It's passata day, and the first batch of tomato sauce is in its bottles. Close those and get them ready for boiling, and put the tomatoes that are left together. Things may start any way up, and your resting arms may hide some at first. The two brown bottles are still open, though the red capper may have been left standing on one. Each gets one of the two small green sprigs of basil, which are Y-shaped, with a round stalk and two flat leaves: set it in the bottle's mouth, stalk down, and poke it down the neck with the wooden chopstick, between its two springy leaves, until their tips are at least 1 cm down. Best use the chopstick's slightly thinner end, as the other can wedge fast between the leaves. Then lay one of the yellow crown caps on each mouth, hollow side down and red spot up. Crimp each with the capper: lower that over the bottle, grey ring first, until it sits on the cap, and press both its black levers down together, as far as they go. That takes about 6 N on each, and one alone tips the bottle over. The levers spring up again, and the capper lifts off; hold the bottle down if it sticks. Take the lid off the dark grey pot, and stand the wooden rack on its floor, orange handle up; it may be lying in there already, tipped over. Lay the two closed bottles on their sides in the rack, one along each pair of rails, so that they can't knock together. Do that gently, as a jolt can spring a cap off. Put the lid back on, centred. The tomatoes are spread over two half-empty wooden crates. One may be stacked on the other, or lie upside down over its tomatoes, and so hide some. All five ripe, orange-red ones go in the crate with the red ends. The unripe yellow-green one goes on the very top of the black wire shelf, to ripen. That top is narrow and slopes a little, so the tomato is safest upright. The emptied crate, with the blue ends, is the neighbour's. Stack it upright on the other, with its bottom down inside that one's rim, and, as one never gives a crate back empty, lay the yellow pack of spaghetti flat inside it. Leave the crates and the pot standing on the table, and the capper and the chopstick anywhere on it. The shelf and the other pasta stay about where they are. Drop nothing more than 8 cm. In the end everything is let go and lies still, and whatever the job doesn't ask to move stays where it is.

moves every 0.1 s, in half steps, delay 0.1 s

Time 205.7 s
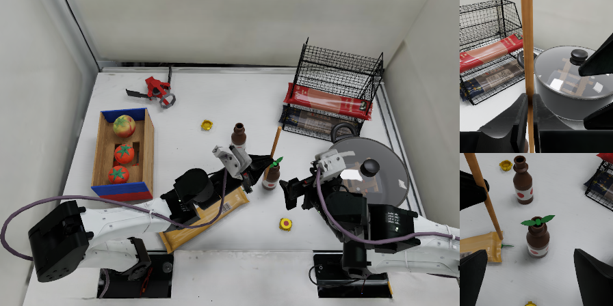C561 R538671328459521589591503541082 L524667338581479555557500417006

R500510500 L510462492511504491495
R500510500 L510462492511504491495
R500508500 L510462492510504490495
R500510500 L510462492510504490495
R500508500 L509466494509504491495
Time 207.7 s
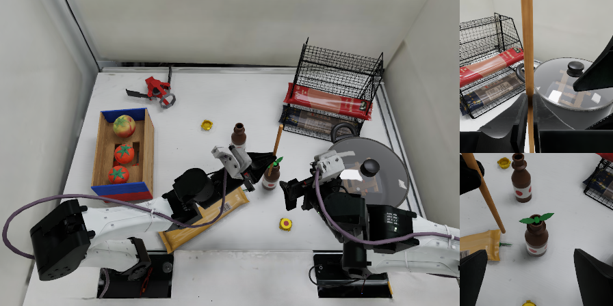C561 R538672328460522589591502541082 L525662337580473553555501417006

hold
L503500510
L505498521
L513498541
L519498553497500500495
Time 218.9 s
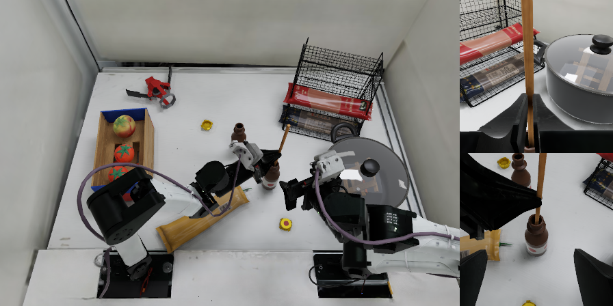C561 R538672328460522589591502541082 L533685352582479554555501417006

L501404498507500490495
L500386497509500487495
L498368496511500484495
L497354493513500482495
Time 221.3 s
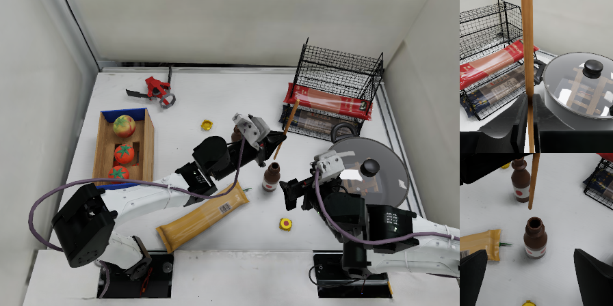C561 R538672328460522589591502541082 L532660352582482554555501416006

L498462496508500489495
L501490498
L503496500
hold
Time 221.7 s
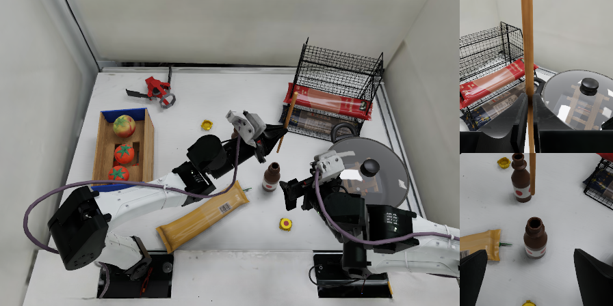C561 R538672328460522589591502541082 L532654351581476553555501416006

hold
hold
hold
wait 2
L502504501
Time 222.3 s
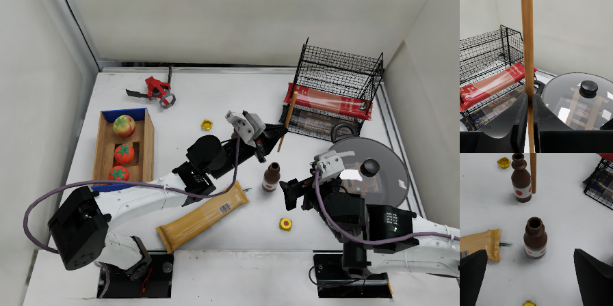C561 R538672328460522589591502541082 L532653351581474553555501416006

L503506502
L502508504
L502508504
L502508504
R499500502499496494460 L484514509498500503495
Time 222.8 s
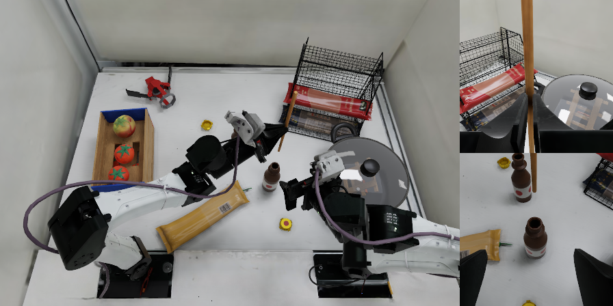C561 R538672328460522589591502541082 L532652351581473552555501416006

R499500502497494490460 L468520514
R497500500494488481460 L442530520497502508495
R496500499491480474476 L419538521496504509495
R494496498491478471481 L415540516494506508495
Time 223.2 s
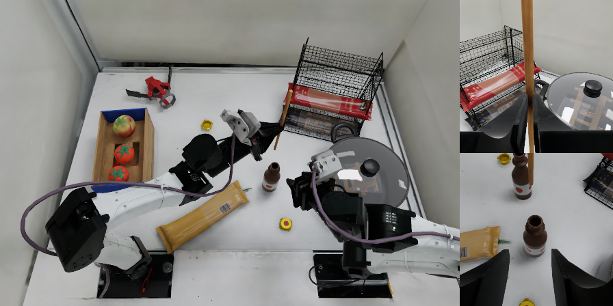C561 R537673328459525588590499543033 L527653353580474553556502417006

R495496497490476469492 L418546509491510509495
R493500493489472468500 L425558506489514512495
R494500491487472466500 L425566506486516512495
R497502490487472466500 L423566505486516512495
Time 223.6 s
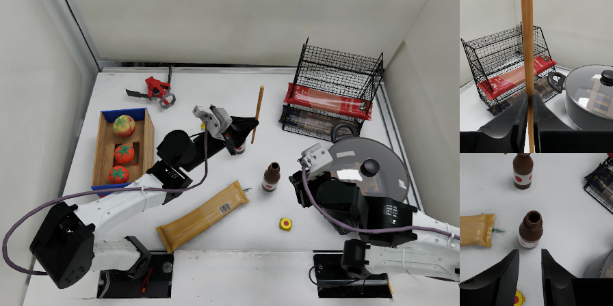C561 R537673329456534583586489550020 L513655358580474554557505418006

R495500489487470466500 L423566502485518511495
R497500490489472468500 L424564501485518511495
R497500490489472468500 L425562499485518511495
R498500489489472468500 L425558496486518510495
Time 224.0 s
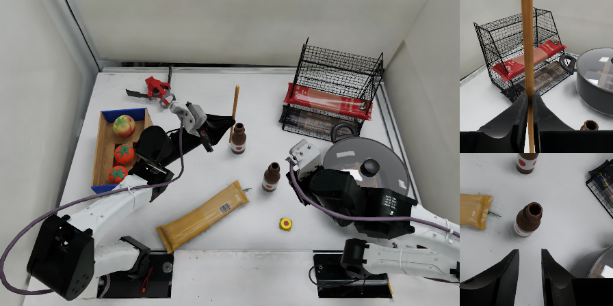C561 R536674328454545576577479560020 L499660362582478553555506417006

R500498490489472468500 L426556494487518508495
R501496491489472468500 L423554495485518507495
R501496491487472469500 L423554495485518507495
R502496490487472469500 L425556496485520507495
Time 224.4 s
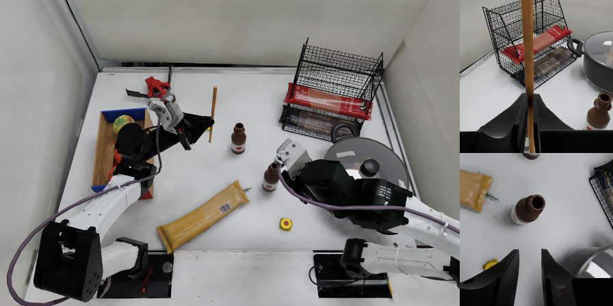C561 R535674328454556569566471569020 L485664365584482551553507415006

R502498490487472469500 L425562499483520507495
R504498488487472466500 L427566500481518506495
R505496489487474469500 L432562496482518505495
R505494489487472466500 L441552493485516504495
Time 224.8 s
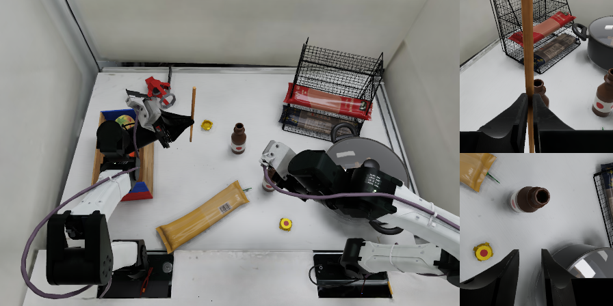C561 R534676327457567560553465577020 L472669368587485548549508413006

R505496489485468462500 L450548492483516503495
R505498486481464457500 L469536488484512501495
R506500485480462455500 L485528487486510500495
R509500484482462453500 L496520488486506500495
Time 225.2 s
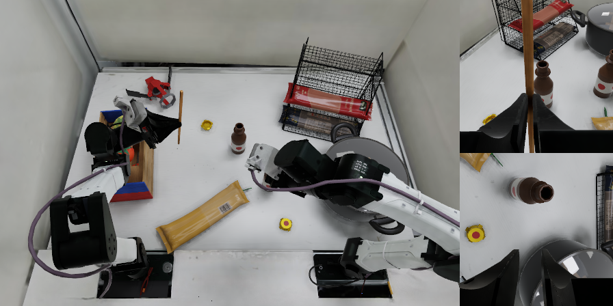C561 R533676327463578550535461585020 L465673369589488544545508411006

R513500482480464452500 L497520490486504500495
R513504485479464453500 L496522495484502499495
R510508485478464455500 L495522497484502499495
R502532497476466461500 L494520498484500499495
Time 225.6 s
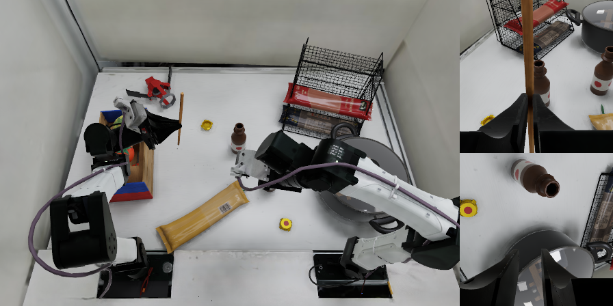C561 R532676327475588540513462592020 L465673368590488542543509410006

R491550506474470467500 L494520498485500497495
R490548508477476477500 L494520498485500497495
R482552515477480484500 L494520498485500497495
R474554516477482491500 L493522500482500497495
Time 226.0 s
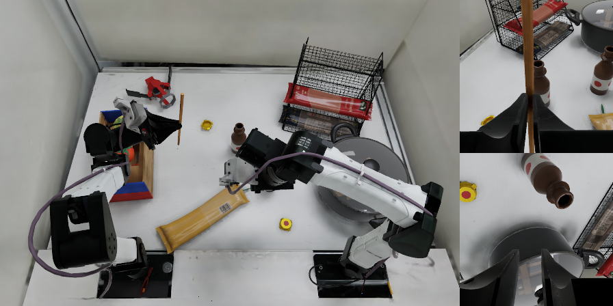C561 R530684329487595528495471596020 L465672368590488541543510410006

R465564522477482494500 L493524500481500496495
R471550517482486497500 L493524500481498496495
R469552517481486499500 L493524500481498496495
R469556517480486498500 L493524500481498496495
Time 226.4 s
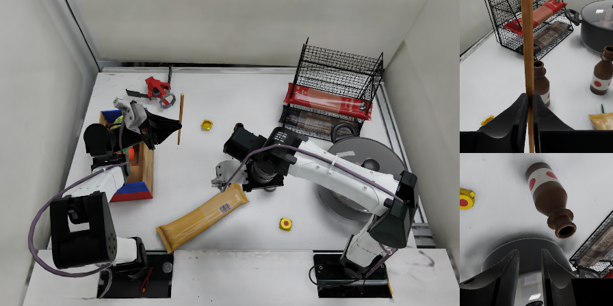C561 R526693332491598520487479597020 L465672368590488541542510410006

R462570522477484494500 L493524500481498496495
R470556518481488496500 L493524500481498496495
R466550518481486499500 L493524500481498496495
R461542521482486502500 L493524500481498496495
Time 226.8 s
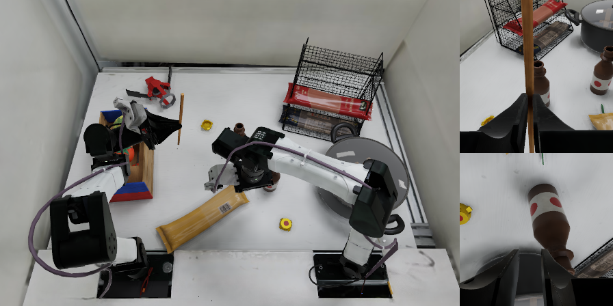C561 R522704336496599511481488597020 L465672368590488541542510410006

R457548526480486501500 L493522500482498497495
R467542519483488500500 L496520499485500497495
R479540510484490501500 L498516499490500498495
R485528504486492502500 L500512497494500498495
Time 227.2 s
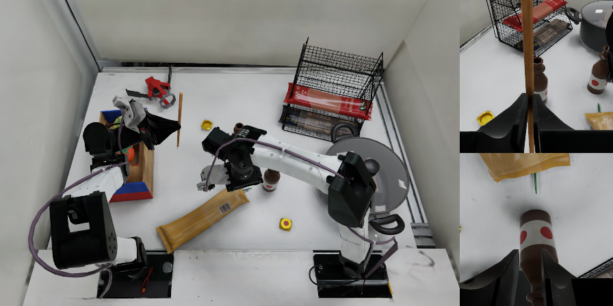C561 R517712339499600505476495597020 L464674368590489542543505410006

R484526506488494504500 L500512497
R488528506489496502500 L500512497
R489524505489496502500 L500512497
R492514504489498505500 L498510499
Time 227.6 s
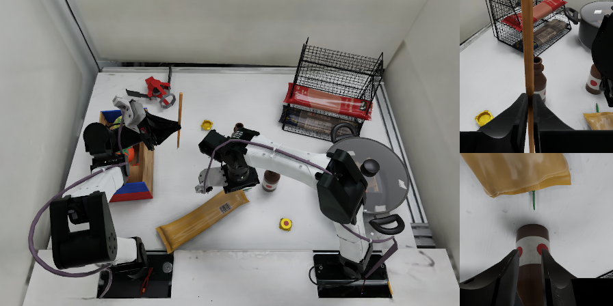C561 R515718341500600502473498596020 L464674368590489543543504410006

R494512501489498505500 L500508500
R498510499492500504500 L500506500
R500512497492500504500 L500506500
R502516494490500503500 L500506500
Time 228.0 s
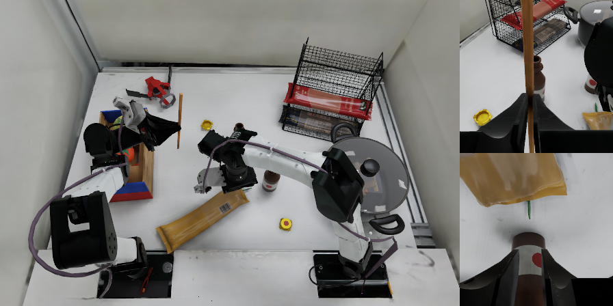C561 R514720342499600502472498596020 L464674368590489543543503410006

R507516490490500500500 L500506500
R511516488488500499500 L500506500
R511512488490500498500 L500504500
R511510488488500499500
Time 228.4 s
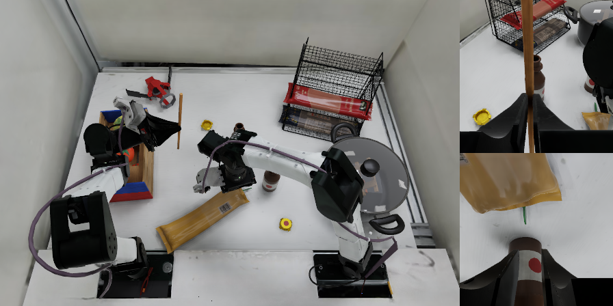C561 R513721342497600503472496596020 L464675367590490543543502410006

R512508486490500498500
R512508486490500498500
R514508488490500498500
R514508488490500498500
R515508486488500496500
R515506486488500496500
R514506488490500498500
R514506488490500498500
R514506488490500498500
R514506488490500498500
R514506488490500498500
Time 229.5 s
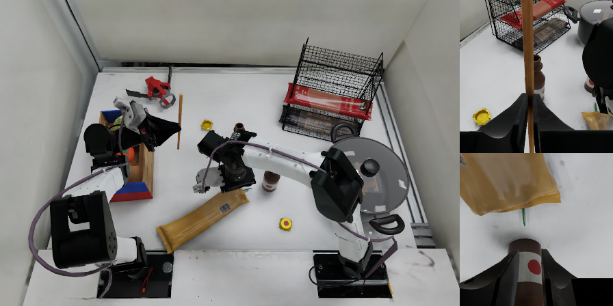C561 R513721342497600503472496596020 L464675367590490543543503410006

R514506488490500498500
R512504489491500499500
R509502491494498498500
R506500492
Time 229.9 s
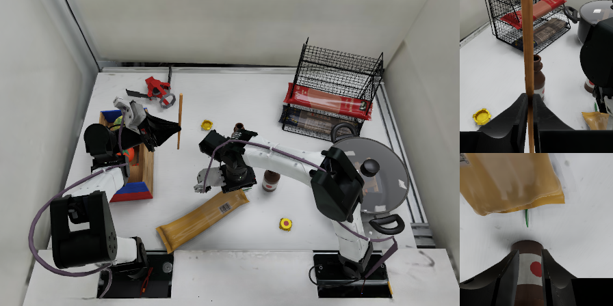C561 R513722342496600500472499596020 L464675367590490543543503410006

R505498493
R503498495
R505498493
R505498493
R503498495
R505498493
R505498493
R503504495
R505510493494500501500
R506516495
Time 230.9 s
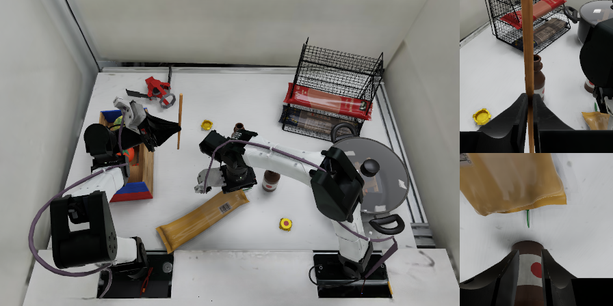C561 R514722342497600500472499596020 L464675367590490543543502410006

R505520496495500504500
R500516500
R496514502500500507500
R493512503500500507500
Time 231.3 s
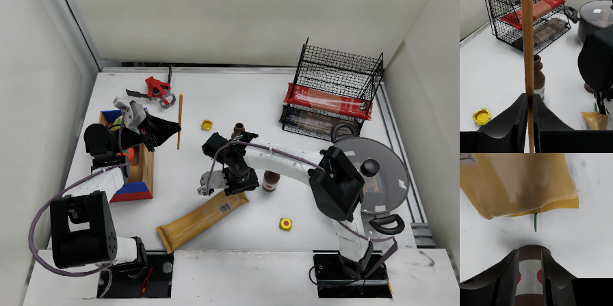C561 R516725341497600497472502596020 L464675367590490543543502410006

R494514501499500509500
R495512504499500509500
R495514504499500509500
R492512504500500510500
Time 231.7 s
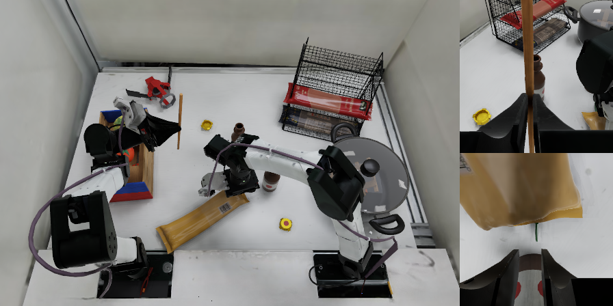C561 R516728340496600496472503596020 L464675367590490543543502410006

R490506503501500508500
R492506501501500508500
R490506503501498508500
R493510503500500507500
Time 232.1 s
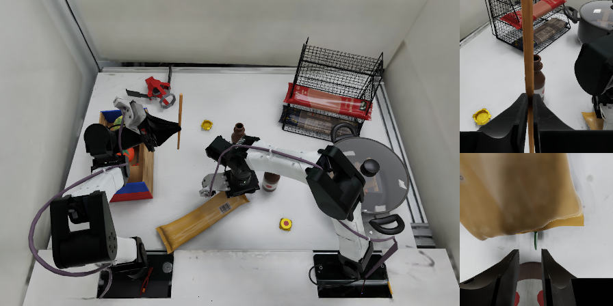C561 R516731341494600495472503596020 L464675367590490543543502410006

R495510504500500510500
R494508505500500510500
R493510503500500507500
R490506503501498508500
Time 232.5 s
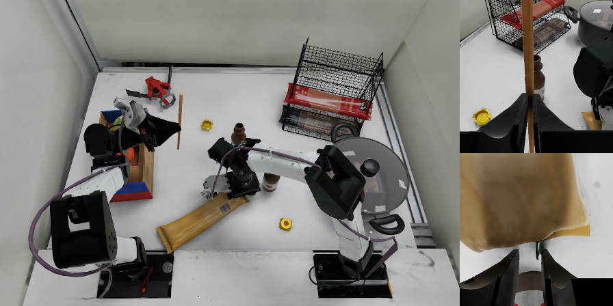C561 R517734340493600495472503596020 L464675367590490543543502410006

R500500500500500500500
hold
R500498500
R500496500
R500494500
R498492499
R498490499
R498488499
R498486499
R496486499
R496486499502500501480
R497486500502500501480
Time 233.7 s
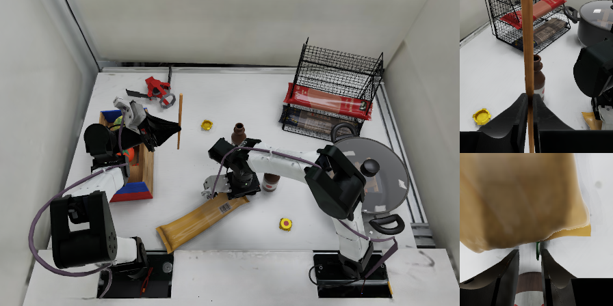C561 R517734340493600495472503596016 L464675367590490543543502410006

R496486499502500501489
R496486499
R496486499
R497486500
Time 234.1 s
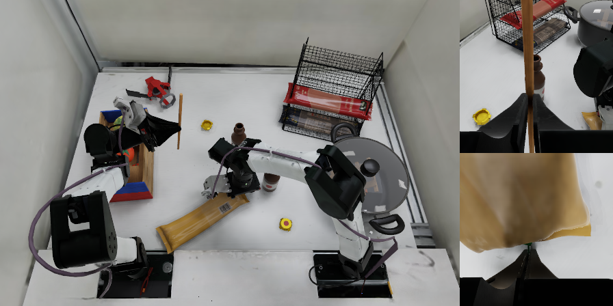C561 R517734340493600495472503596000 L464675367590490543543502410006

R496486502
R497484505
R498482510
R497480518
R497478529
R495478538
R496484544
R500490542
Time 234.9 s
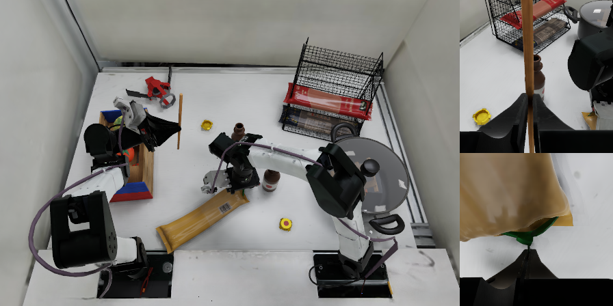C561 R516732344491600496473502596000 L464675367590490543543502410006

R500490539
R498484538
R498466528
R498450520
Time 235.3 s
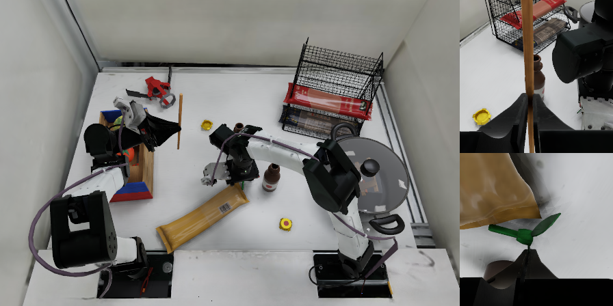C561 R516731350491600496473502596000 L464675367590490543543502410006

R497434508
R496424499
R499434494
R502444490
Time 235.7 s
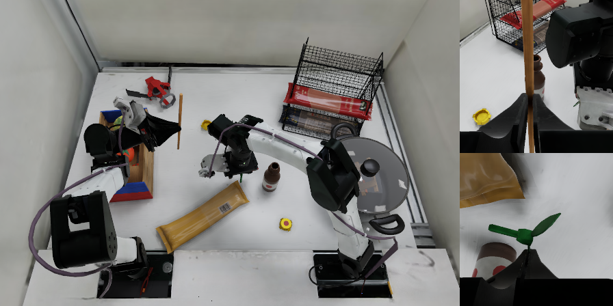C561 R514723353491600497473501596000 L464675367590490543543502410006

R505464489
R504474491
R501480496
R497480498
